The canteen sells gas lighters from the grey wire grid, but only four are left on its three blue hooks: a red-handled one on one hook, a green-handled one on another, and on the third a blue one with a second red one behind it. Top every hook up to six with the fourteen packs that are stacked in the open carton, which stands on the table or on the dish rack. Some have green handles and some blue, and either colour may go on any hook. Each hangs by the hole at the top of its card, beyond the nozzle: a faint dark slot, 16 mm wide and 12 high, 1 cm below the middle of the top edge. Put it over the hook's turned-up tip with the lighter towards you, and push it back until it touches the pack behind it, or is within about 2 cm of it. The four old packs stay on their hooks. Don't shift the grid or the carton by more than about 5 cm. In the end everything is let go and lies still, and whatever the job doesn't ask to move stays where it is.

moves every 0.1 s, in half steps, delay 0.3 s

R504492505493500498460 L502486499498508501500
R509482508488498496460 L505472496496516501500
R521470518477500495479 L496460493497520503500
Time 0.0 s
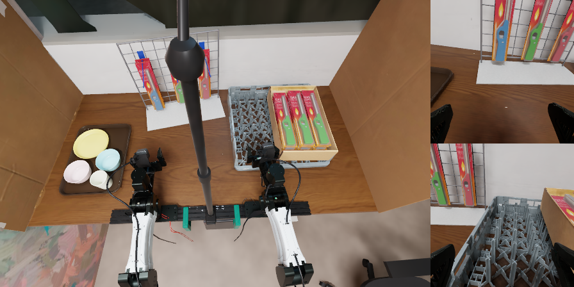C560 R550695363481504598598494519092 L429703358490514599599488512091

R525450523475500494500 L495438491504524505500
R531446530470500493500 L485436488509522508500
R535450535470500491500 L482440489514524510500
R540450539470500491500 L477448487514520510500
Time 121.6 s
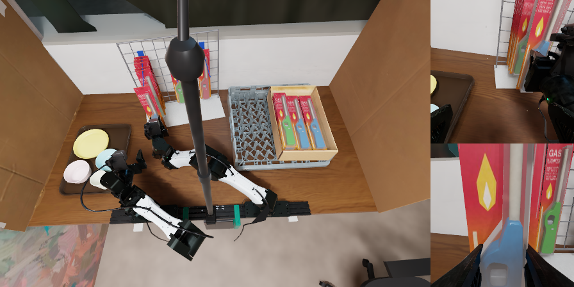C560 R430697401480481596598499521036 L411695352490514599599488512091

R503500508
R502500506
hold
hold
hold
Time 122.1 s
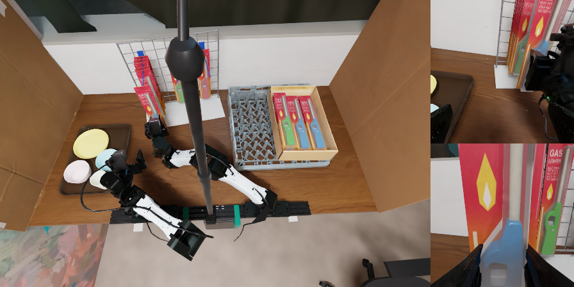C560 R430697402479481596598498521036 L411695352490514599599488512091

hold
hold
R499500504
R499502511
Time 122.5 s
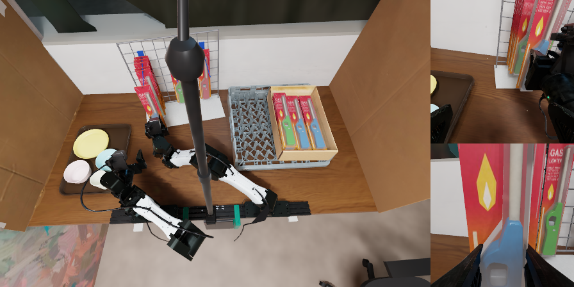C560 R430697403478481596598499522036 L411695352490514599599488512091

R499502515
R500500519
R500500519
R497500518
R495500516
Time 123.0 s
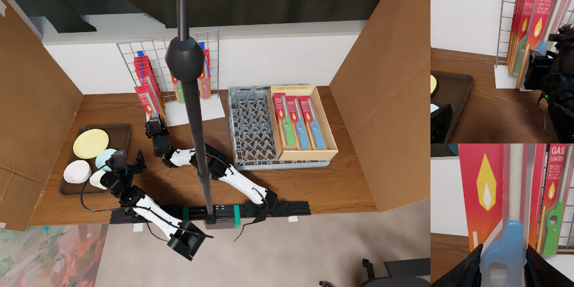C560 R430697404478481596598499522036 L411695352490514599599488512091

R494500515
R496500514
R497500516
R495498523
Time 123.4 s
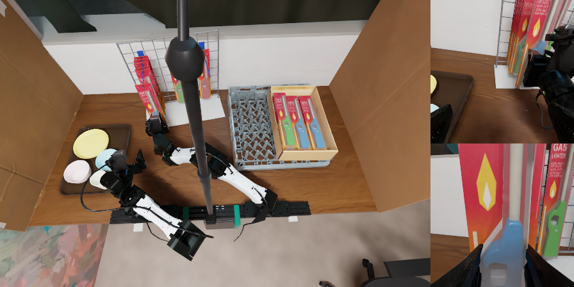C560 R429698407479481596598499522036 L411695352490514599599488512091

R495498529
R494496538503500503490
R493494542
R495496529
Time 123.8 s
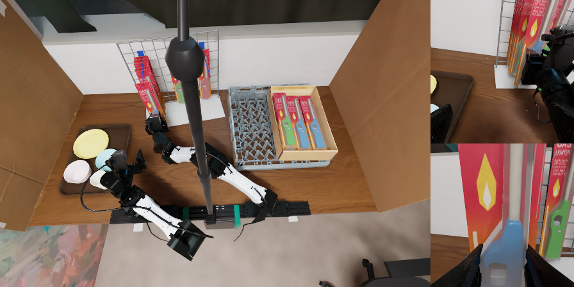C560 R428699410478482596598498522036 L411695352490514599599488512091

R496496525
R492494521
R492492521
R496494520
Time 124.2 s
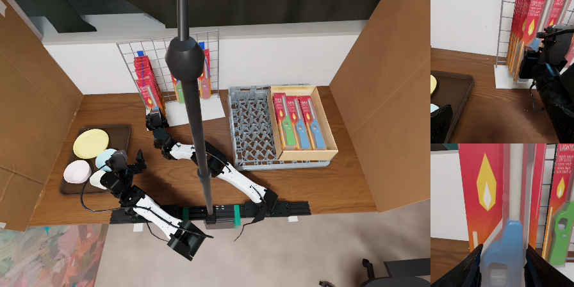C560 R428699416479481596598499521036 L411695352490514599599488512091

R497496518
R497496518
R497496518500500500490
R499496517
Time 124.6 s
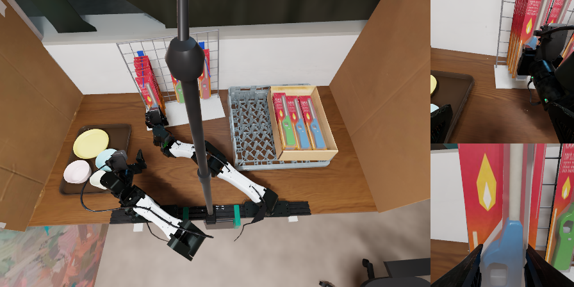C560 R427699420479481596598499522036 L411695352490514599599488512091

R500492513
R501492508
R501494502
R500496500
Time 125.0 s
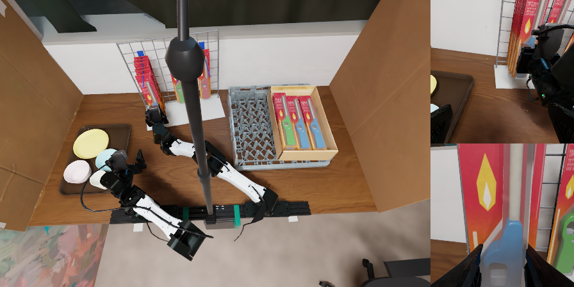C560 R426700422478481596598498522036 L411695352490514599599488512091

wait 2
R500498500500502500515
R500498500500502500515
R500498500500502500513
R502506499
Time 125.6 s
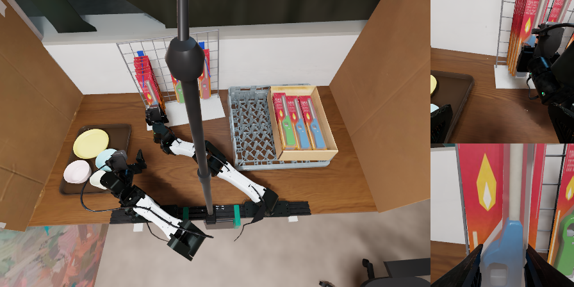C560 R426699423478481596598499522036 L411695352490514599599488512091

R502508499
R502508499
R504476469501502502500
R507442439504504505500
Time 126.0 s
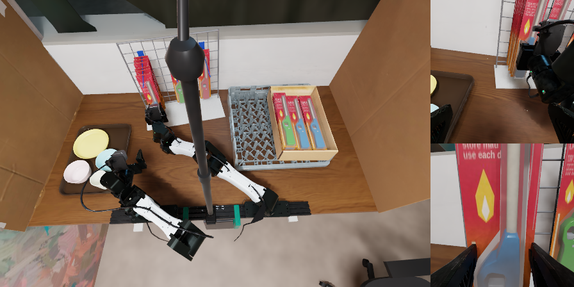C560 R426698423479480596598500522049 L411695352490514599599488512091

R520446422501502508500
R525432405501500515500
R524434427501500515500
R543456446491500511500
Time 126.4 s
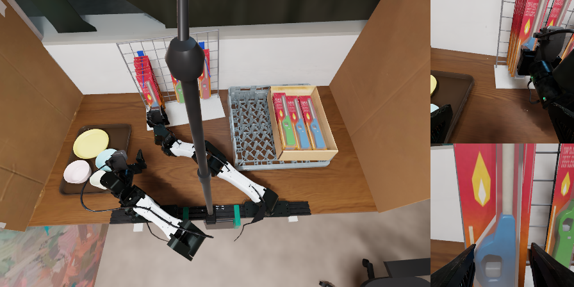C560 R428701420480481596598499520049 L411695352490514599599488512091

R565478455482500508500
R560474465485500511500
R566456476486500515500
R575458486483500512500
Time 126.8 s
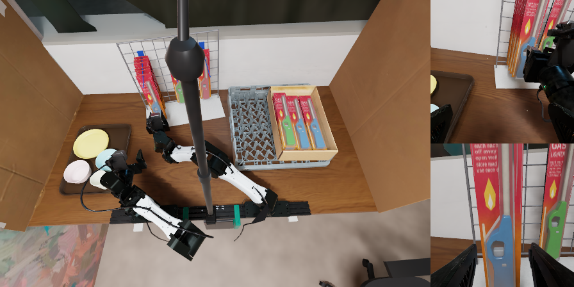C560 R432698408479484596598501522049 L411695352490514599599488512091

R588462492480498511500
R595458494479498513500
R598460497477498512500
R594464492475496513500
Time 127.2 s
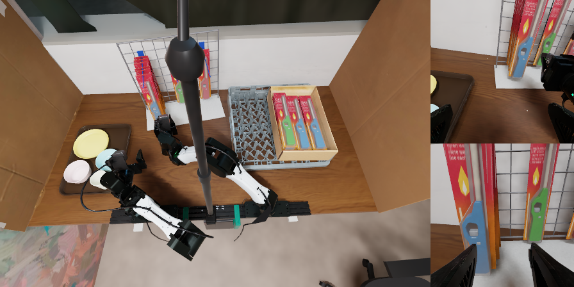C560 R442699404479496598598502521049 L411695352490514599599488512091

R590466487475496513500
R588470486474496511500
R587474484475496508500
R588476486475496508500
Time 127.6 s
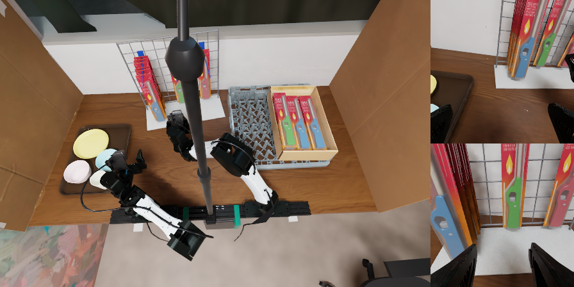C560 R458698405481512597598502519049 L411695352490514599599488512091

R588478486475496506500
R588480486473496507500
R585482484475496506500
R585482482475496506500
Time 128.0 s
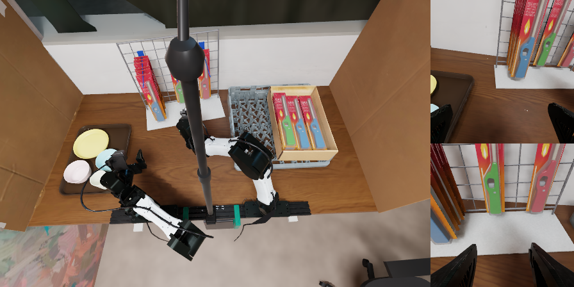C560 R472698403482529594598502518049 L411695352490514599599488512091

R585486482474496504500
R584480485474494504500
R580472488476494504500
R577466489480494504500
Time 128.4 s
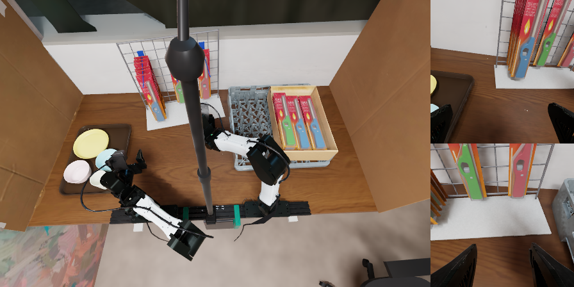C560 R488697403484545588599502517049 L411695352490514599599488512091

R571456491482492504500
R568446496485492505500
R568438501489492504500
R538442500497490505500
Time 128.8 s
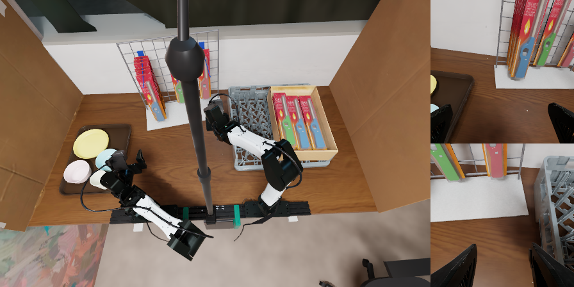C560 R504698401487561578599502515049 L411695352490514599599488512091

R541456497494490502500
R553470495487492498500
R568474496482494497500
R572472501485494499500
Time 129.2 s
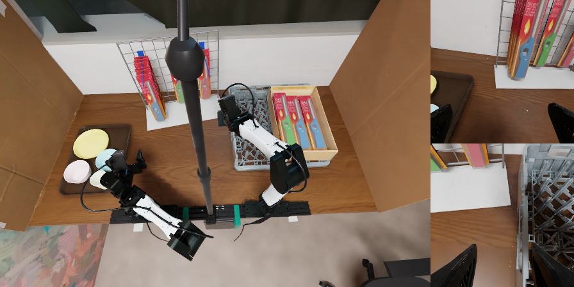C560 R516695401488570570599502514049 L411695352490514599599488512091

R570478502482492497500
R568486501482492496500
R566488503482492496500
R570488500482490496500
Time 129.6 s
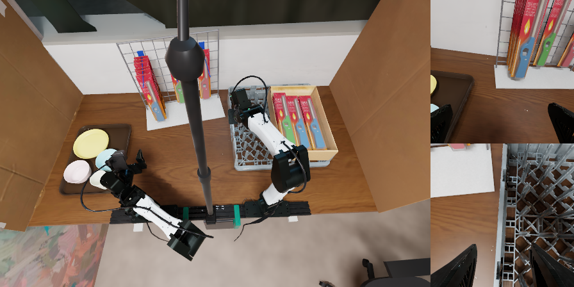C560 R530695400492580559599501512049 L411695352490514599599488512091

R574482501482492497500
R547482503491490499500
R546484504491490499500
R556488498484492497500
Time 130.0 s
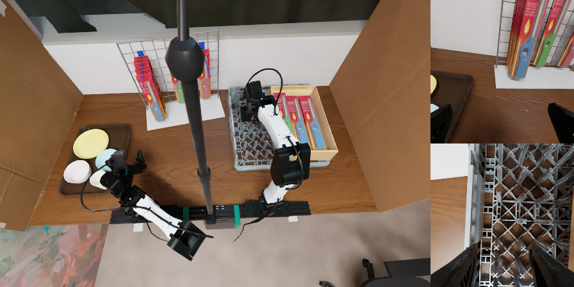C560 R544695399496589546600499510049 L411695352490514599599488512091

R573488499482494496500
R554488503491494497500
R551490502489494499500
R558490496485494499500
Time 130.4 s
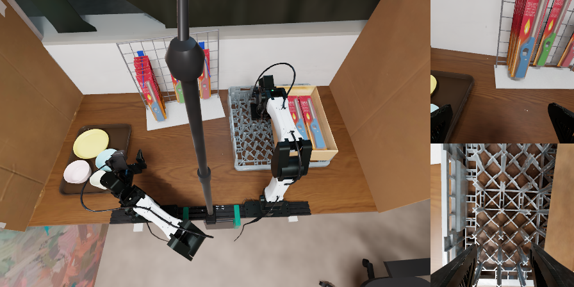C560 R555694398498593535600498509049 L411695352490514599599488512091

R575494498482496497500
R555494501489494497500
R549496501489494497500
R546496498489496497500
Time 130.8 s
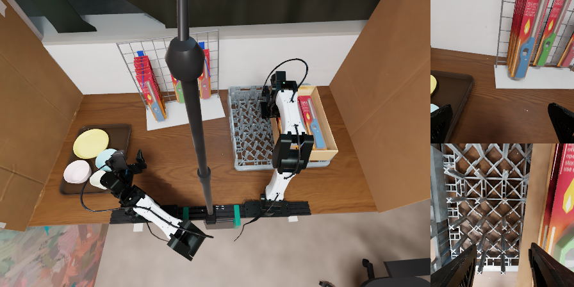C560 R567694397500597524600498508049 L411695352490514599599488512091

R550498498489498497500
R547500497491498497500
R539498498492496496500
R525496500497496497500
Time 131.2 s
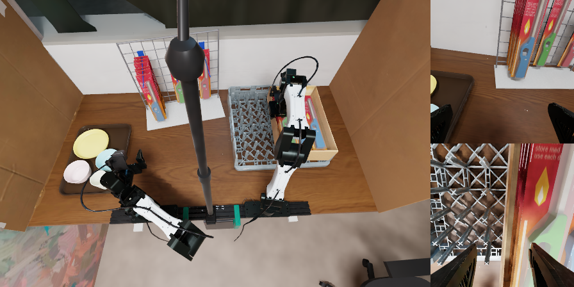C560 R576694396501599514600498507049 L411695352490514599599488512091

R521496499497498499500
R518498498496498499500
R522500497494500500500
R520502497494502500500
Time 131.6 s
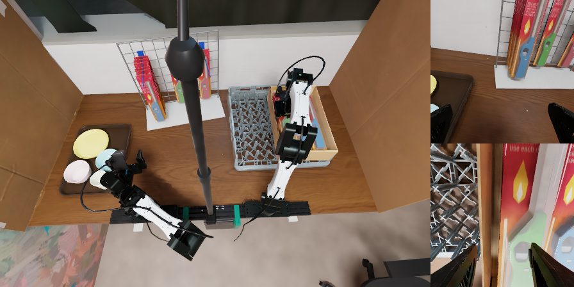C560 R581695396501600510600498506049 L411695352490514599599488512091

R520502497494502500500
R520500497496502499500
R516498499
R510496499
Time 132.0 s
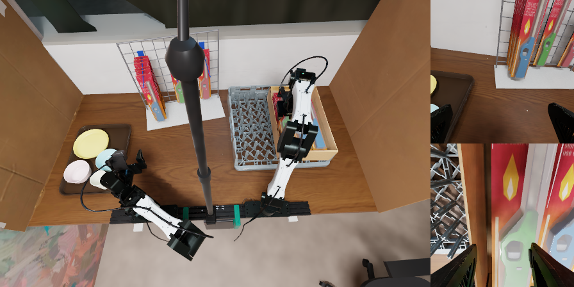C560 R584696396500600505600500504049 L411695352490514599599488512091

R506494498
R504494499
R504494499
R504494499
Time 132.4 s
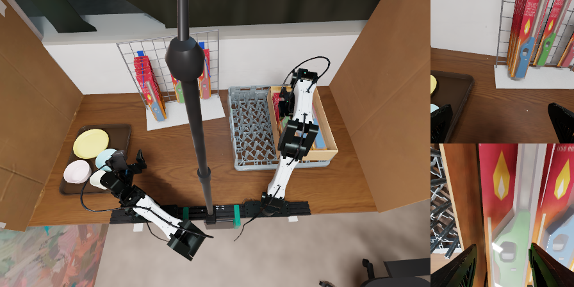C560 R586697396500600503600500502049 L411695352490514599599488512091

R504496499
R503496497
R501496497
hold
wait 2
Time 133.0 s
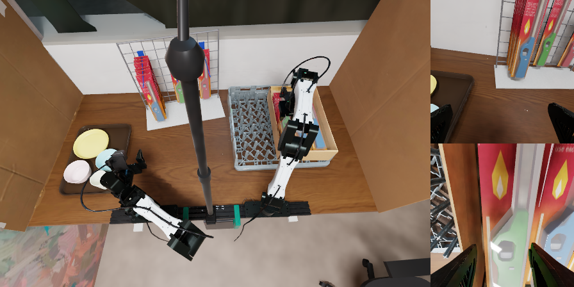C560 R586697396500600503600499503049 L411695352490514599599488512091

R508500485496504501505
R517504469493508504505
R515504474495508504500
R506504481497504503500
R494500487
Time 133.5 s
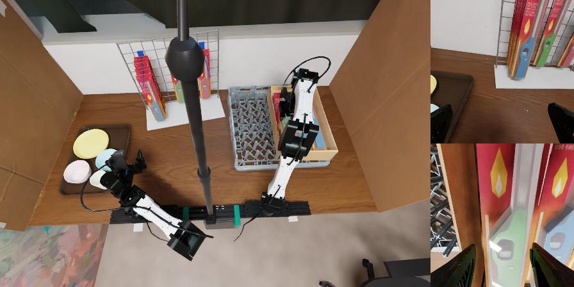C560 R587697395500600502600500503052 L411695352490514599599488512091

R490500489
R490500489
R490500489
R493498492
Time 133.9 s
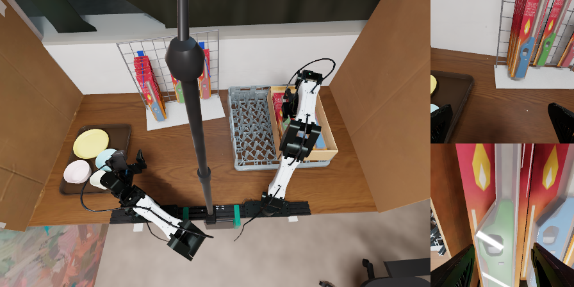C560 R590697393500600501600500500054 L411695352490514599599488512091

R494496496
R499510503
R501522508504500499500
R501530508
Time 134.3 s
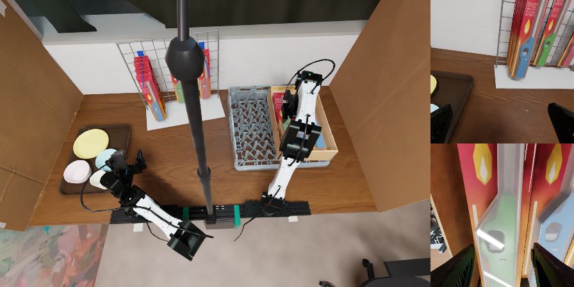C560 R589697392500600500600500500054 L411695352490514599599488512091

R500530506
R501518504
R501510504
R499504498500500500500
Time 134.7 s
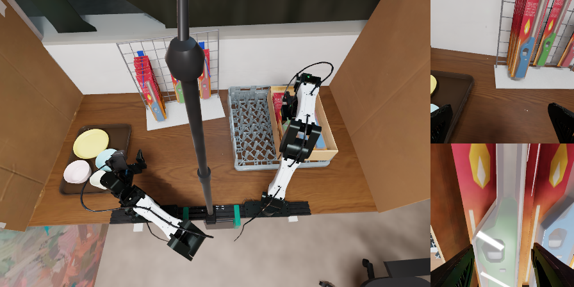C560 R589701392500600501600500500054 L411695352490514599599488512091

R497500492498500501500
R498500494498500501489
R499498498500500500489
R500500500500500500494
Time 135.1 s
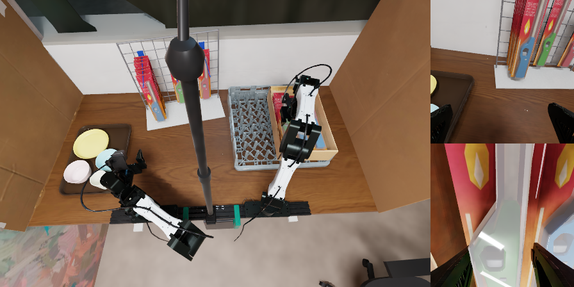C560 R589703392500600500600500500054 L411695352490514599599488512091

hold
hold
hold
R500500500500500500460
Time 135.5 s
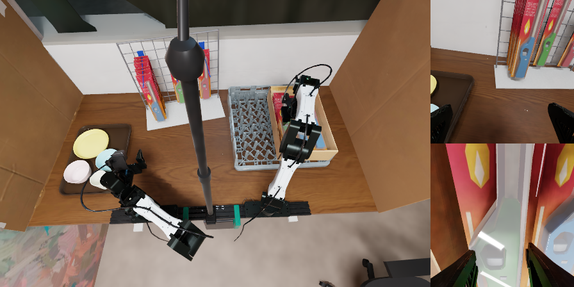C560 R589702392500600500600500500044 L411695352490514599599488512091

R500500500500500500460
R500500500500500500465
R500500500500500500465
R500500500500500500465
R503490509498500501490
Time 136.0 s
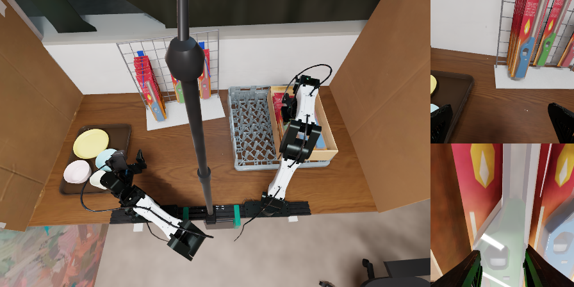C560 R589702392500600500600500500036 L411695352490514599599488512091

R505478522
R506442523511502496490
R503420522525502494490
R471430508525500498490
R442436502525496500490
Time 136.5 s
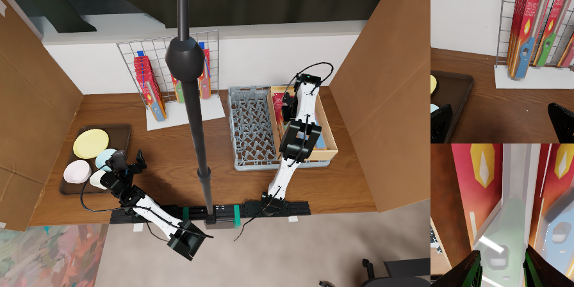C560 R589699391499600499600501500036 L411695352490514599599488512091

R418446500523494505490
R408470497516494510490
R410486494511496509490
R408488490511496509490
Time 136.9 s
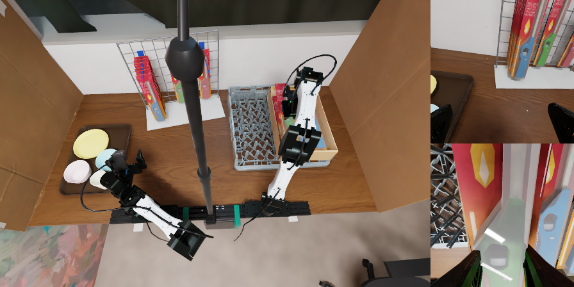C560 R585689391502600510600498503036 L411695352490514599599488512091

R433490495511498507490
R434490497510500505490
R428496499510500505490
R411498498510496505490
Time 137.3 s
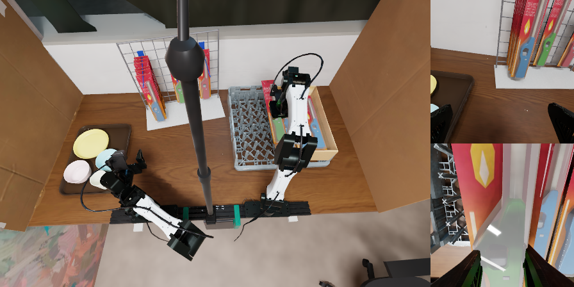C560 R570686389498599516600500509036 L411695352490514599599488512091

R439496499508500504490
R441498501507502502490
R434502503509502501490
R417506502508500499490
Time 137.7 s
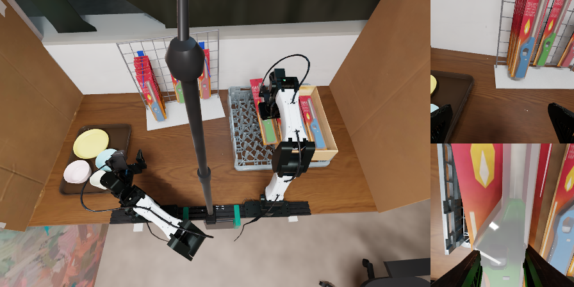C560 R558685388496598521599501515036 L411695352490514599599488512091

R415506503510500499490
R419508504513502500490
R422510505513502500490
R448506502508504499490
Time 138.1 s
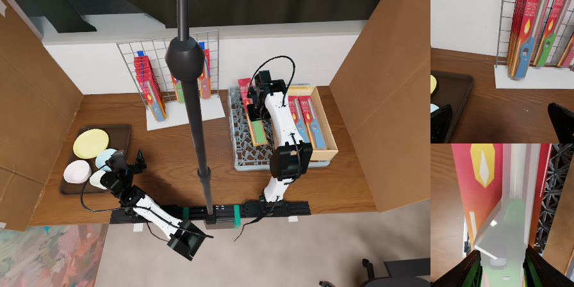C560 R545685388493597525598502520036 L411695352490514599599488512091

R447508505513504500490
R439512508517504501490
R423516504517502501490
R448512501513504500490
